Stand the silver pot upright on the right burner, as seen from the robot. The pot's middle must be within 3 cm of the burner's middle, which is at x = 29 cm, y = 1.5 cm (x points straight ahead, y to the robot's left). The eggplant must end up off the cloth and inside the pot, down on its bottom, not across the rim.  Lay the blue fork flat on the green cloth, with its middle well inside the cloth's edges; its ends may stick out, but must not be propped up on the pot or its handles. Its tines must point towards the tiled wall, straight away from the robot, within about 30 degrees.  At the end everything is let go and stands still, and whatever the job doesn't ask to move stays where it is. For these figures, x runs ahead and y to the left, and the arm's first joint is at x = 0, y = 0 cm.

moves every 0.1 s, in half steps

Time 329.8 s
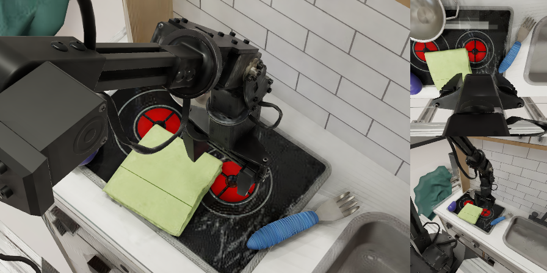C560 R507640324499600494422503563056

R523504490502512500486
R546508478504528498486
R560512469504534498492
R562512469504536498500
R539508481502524500500
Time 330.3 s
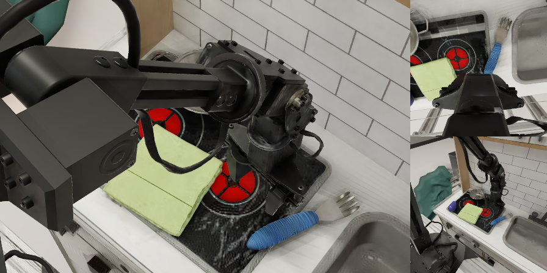C560 R516642320499600496433502574043

R533508485502522500500
R535512485504524498500
R535512483504526500500
R523508488502520500500
R513514493502516500500
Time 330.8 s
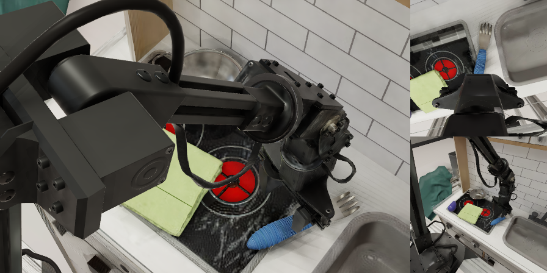C560 R524644316500600498444502583043

R508518497502514500500
R506518498502516500500
R506516498504516500500
R506516498502514500500
R504516496502514502500
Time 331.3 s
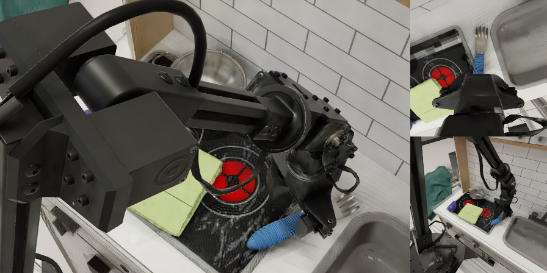C560 R525648316501600499450501587043

R504516498502514502500
R502512496500512500500
R500506498500508500500
hold
hold
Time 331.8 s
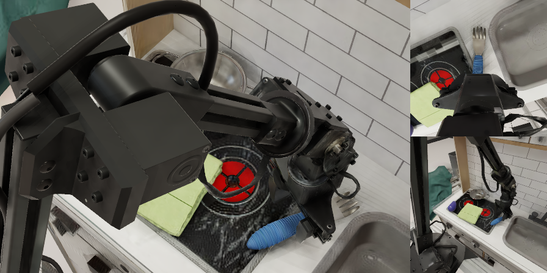C560 R526649316501600500453501589043

hold
R500526498
R500550500
R498550498
R498538496
R498520498500502502460
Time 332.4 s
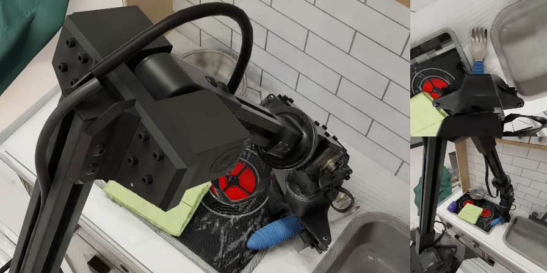C560 R526658316501600500454501589036

R498508498500504502460
R500502500500504500472
R500500500500502500479
R500500500500502500480
R498502498500502500480
R500486500
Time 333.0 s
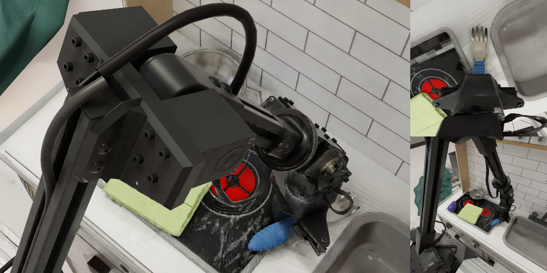C560 R526658316501600500455501589022

R500468500
R500444500
R500426500
R502448502
R502478500
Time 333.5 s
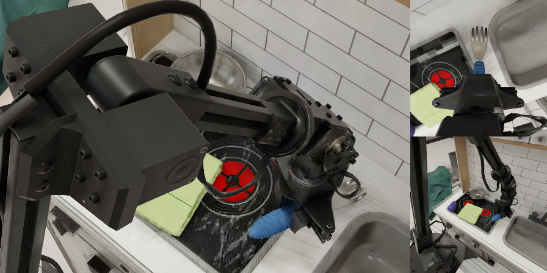C560 R526649316501600500455500589022

R500494498
R498494498
R500494498
R500494498
R500496498
hold
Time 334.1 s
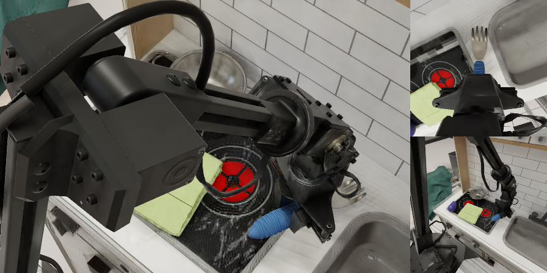C560 R526648316501600500455501589022

hold
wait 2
R473500510500490500490
R443500517500480500490
R428500524502474500490
R449502520502480500490
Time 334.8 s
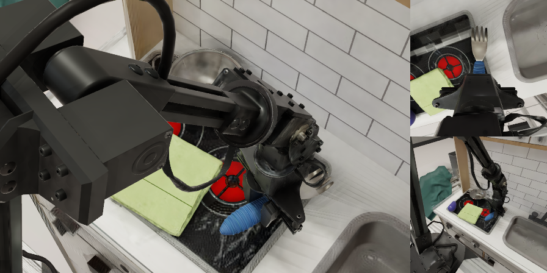C560 R517648318500600499446501584022

R451500520502480500490
R438502525502476498490
R426502526502470498490
R449500520502478500490
R451500520502480500490
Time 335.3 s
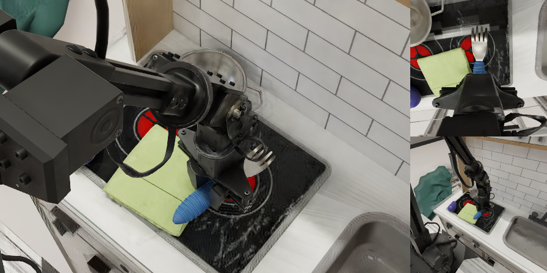C560 R504648322500600499432501574022

R438502523502478500490
R426502526502472500490
R447502520502480500490
R459510517502482500490
R461518513502482500490
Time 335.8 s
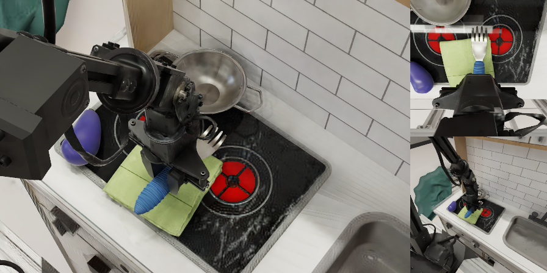C560 R492648327501600500421500561022

R459522513502482500490
R465520511500484500490
R470518506498488500490
R476514504500490500490
R486516501500494500490
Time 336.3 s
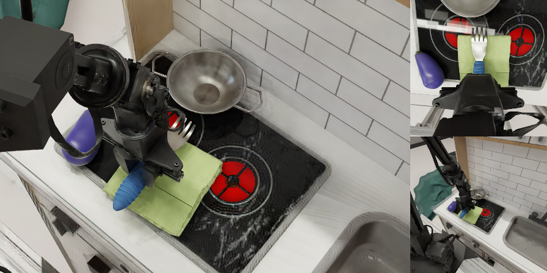C560 R486651329501600502415500553022

R494520498
R496522498
R496522500
R496522498
R496516498500498502514
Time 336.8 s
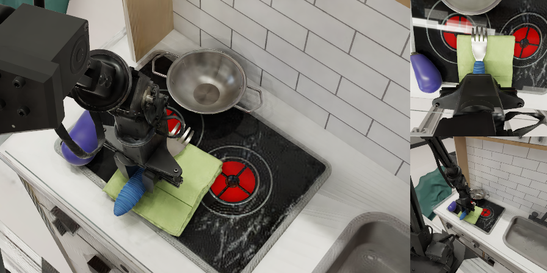C560 R486654329501600502415500553022

R496510498500498502514
R496506498500498500512
R498506498
R498506498
R498504500
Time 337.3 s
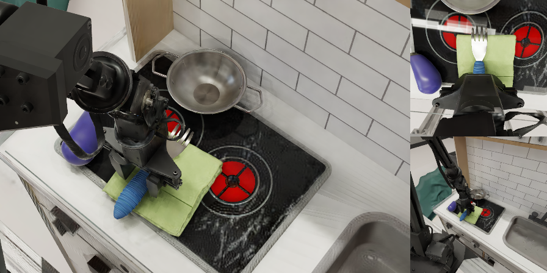C560 R486655329501600502416500554034

hold
hold
hold
hold
hold
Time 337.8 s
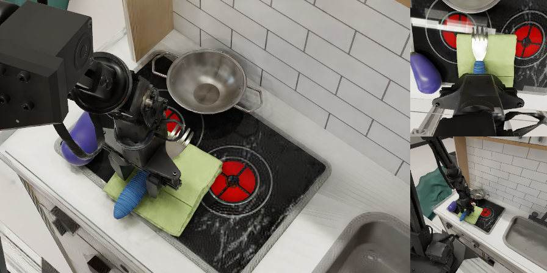C560 R485655329501600502416500554034

R500476500
R500450498
R483440511500492500522
R466440529502482500522
R451464534502480500513
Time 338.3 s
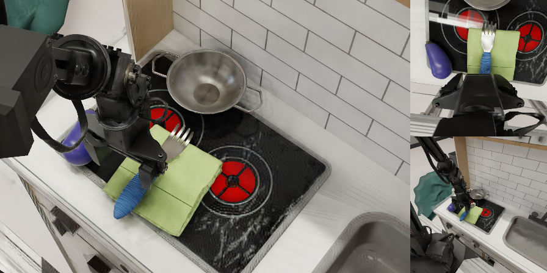C560 R481647330500600499412500547055

R451482540504482500500
R457492534502486500500
R470494521500492500500
R477500516498496500500
R479504514498496500500
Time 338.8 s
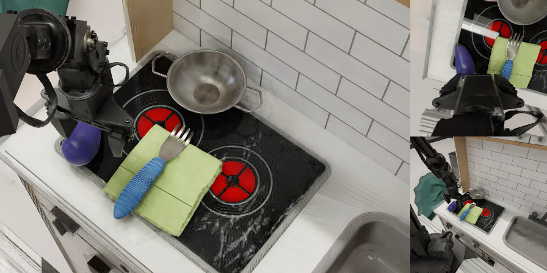C560 R472645337500600502407499536055

R479506514498496500500
R483504511498496500500
R487502511
R487502509500498500500
R487502509
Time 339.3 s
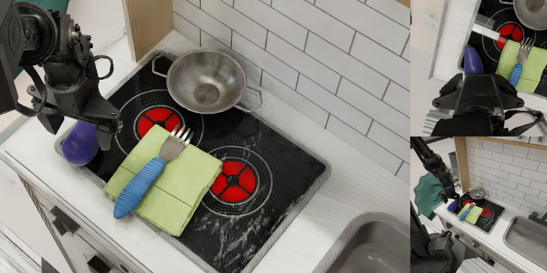C560 R469647339500600501405499532055

R487502511500498500500
R493500509
R496498504
R498498504
R500498504
R500498504
hold
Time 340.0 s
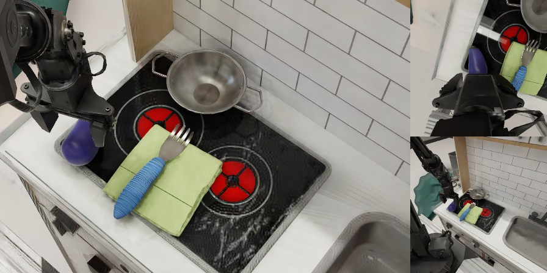C560 R467647340500600502405499531055

hold
hold
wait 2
R500528498
R500556498
R500556498
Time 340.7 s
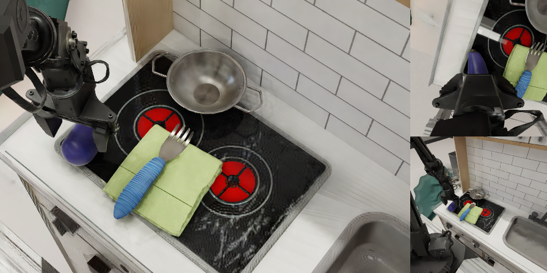C560 R467653341500600502405499531055

R500540496
R500518500500500500470
R500508500500500500470
R500502502502500500481
R500500500502500500490
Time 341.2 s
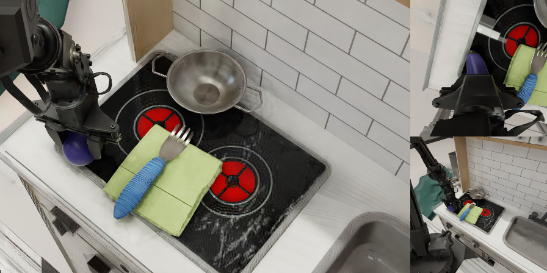C560 R467656341500600501405500531035

R500502500500498500491
R500502502502498500491
R500482502
R500462500
R500434500
R500410502
R500438506
R500474506
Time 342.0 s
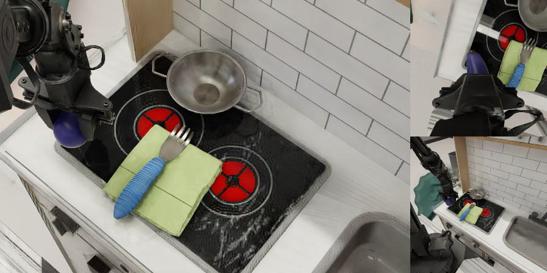C560 R467644340500600500405500531035

R500494500
R500494500
R500494500
R500494500
R500494500
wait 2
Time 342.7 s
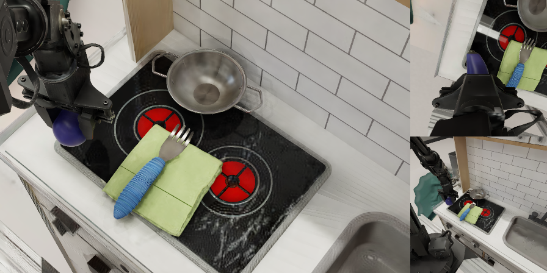C560 R467644340500600500405500531035

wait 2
R523500512500518500490
R546500526500534500490
R559502531500542500490
R565504529498544500490
R562508527496542500490
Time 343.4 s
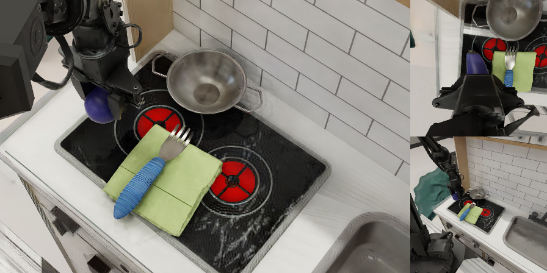C560 R476642346500600502415499553035

R561506529498542500490
R560508527498542500490
R562508527498542500490
R563506529498542500490
R562508527498542500490
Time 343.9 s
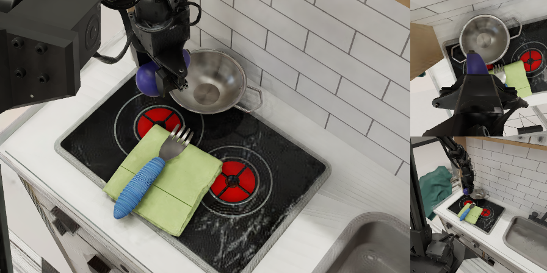C560 R491641355500600502443498582035

R560512527498542500490
R556518523498540500490
R539518515498526500490
R522528504498520500490
R512536499496522500490
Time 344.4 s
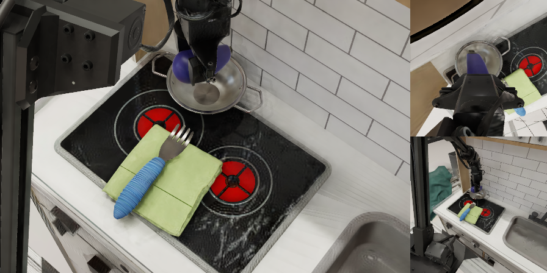C560 R499644359500600501466499594035

R508540499498520500490
R510534503500516500490
R510522501500510500490
R508520499
R506520502
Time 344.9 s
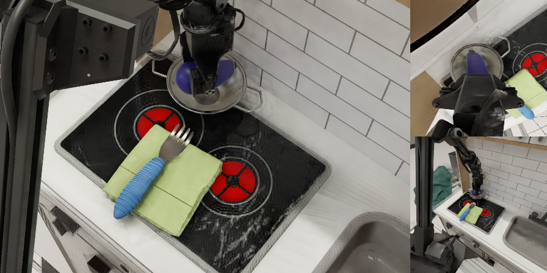C560 R500649359500600500475500597035

R504522502
R504524500
R504524500
R504518500500502500514
R504512500500502500510
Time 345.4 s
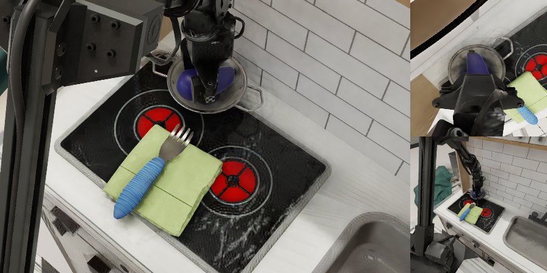C560 R500653359500600500475500597041

R504508500500502500506
R504508500
R504508500
R502506500
hold
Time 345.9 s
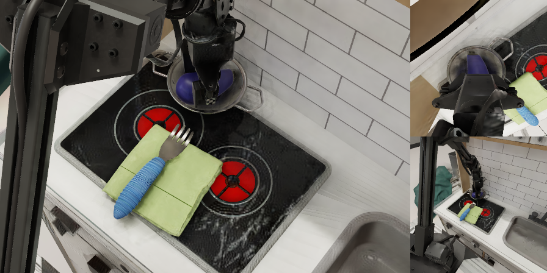C560 R501653359500600500475500597044

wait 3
R500476500
R500450500
R503452486510506501482
R508458475524510502482
R511476463524508504489
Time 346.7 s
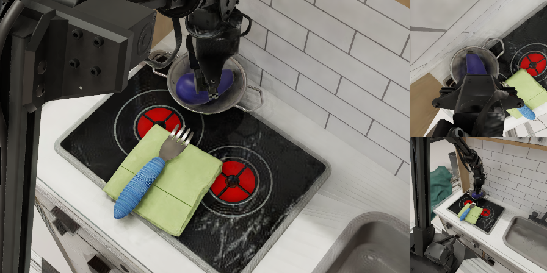C560 R502647358500600507479493597028

R511490459518506505500
R507494467514506503500
R504494478510504501500
R503498484508502501500
R501502486510502501500
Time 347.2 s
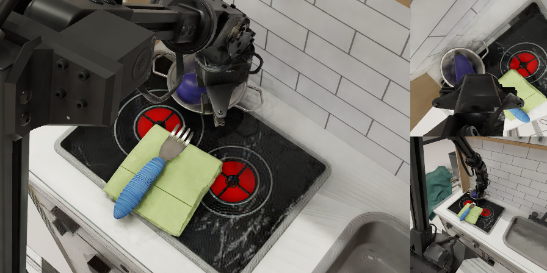C560 R504647351498598520485480597027

R503502488510502501500
R501504486508502501500
R503504486510504501500
R501502488508502501500
R499498492
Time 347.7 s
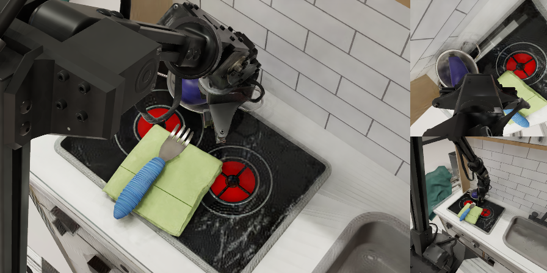C560 R505649348497596526488474596027

R498496496
R498496498
R498496498
R498496500
R498496500
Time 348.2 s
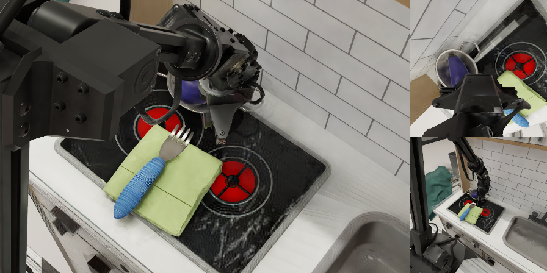C560 R505648348497596527488473596027

R498496500
hold
hold
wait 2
R498520506
R499542512
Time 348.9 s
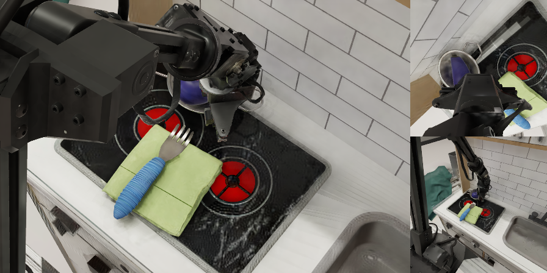C560 R505649349499596529488471595027

R497544510
R495546506
R497524506498500500474
R496512504500498500474
R498506504500498502487
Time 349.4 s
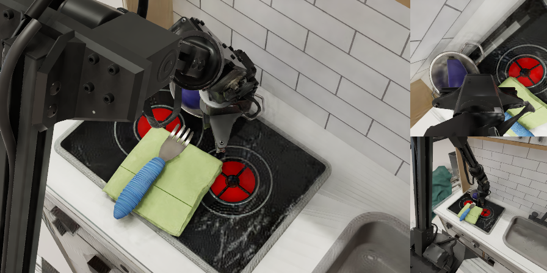C560 R505655349498596528488472595008

R498504504500500502493
R498506500498500500493
R496506500498500500494
R498490500
R498472500
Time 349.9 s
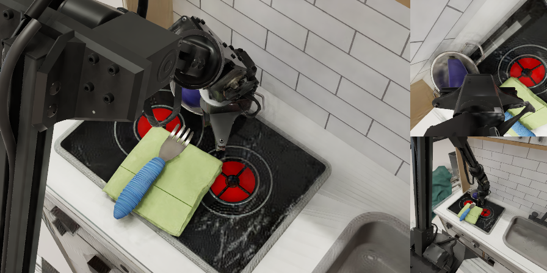C560 R505655349498596528489472595008

R498448500
R498428500
R502446504
R502472506
R502490502
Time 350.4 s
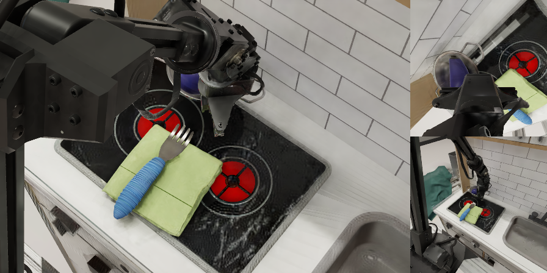C560 R504647349497596527489472595007

R500492500
R500492500
R502492502
R500494500
R500496500
hold
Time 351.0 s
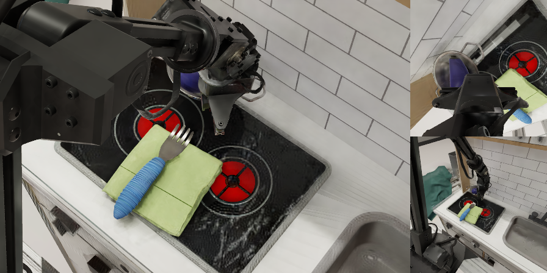C560 R504646349497596528489472595007

hold
hold
R514500479500484500495
R529500460500470500495
R540500447500468502495
R543502442500472502495
